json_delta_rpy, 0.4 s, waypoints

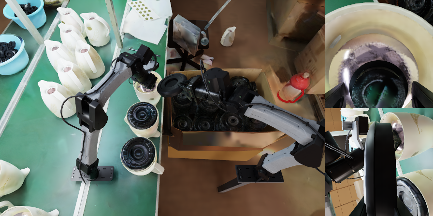R 289 -24 330, 56 70 -44, -27 -35 -90, 23. L 418 135 187, 29 -19 -94, -53 -85 0, 68. Camera -162 43 950, 49 2 -87, 0 -100 -2

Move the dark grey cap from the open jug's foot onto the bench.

{"right": {"position": {"x": 0.1, "y": 0.0, "z": 0.1}, "rotation": {"roll": -0.1, "pitch": 0.1, "yaw": 0.0}, "grip": 0.13}, "left": {"position": {"x": -1.1, "y": 0.5, "z": 4.6}, "rotation": {"roll": -0.2, "pitch": -0.7, "yaw": 0.0}, "grip": 0.69}}
